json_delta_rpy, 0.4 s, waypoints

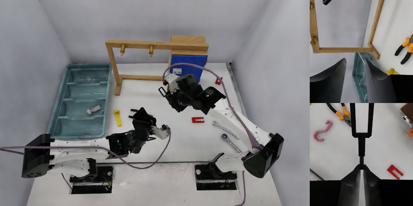R 260 -93 239, 49 43 -75, 67 -74 2, 6. L 224 46 238, 91 -35 -21, -28 -16 -95, 35. Camera -167 10 942, 53 -2 -85, -2 -100 1

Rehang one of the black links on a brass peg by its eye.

{"right": {"position": {"x": -36.7, "y": -22.1, "z": -20.4}, "rotation": {"roll": -5.2, "pitch": 17.4, "yaw": 10.8}, "grip": 0.00}, "left": {"position": {"x": 1.2, "y": -41.9, "z": -0.4}, "rotation": {"roll": 13.2, "pitch": -8.7, "yaw": -12.6}, "grip": 0.33}}
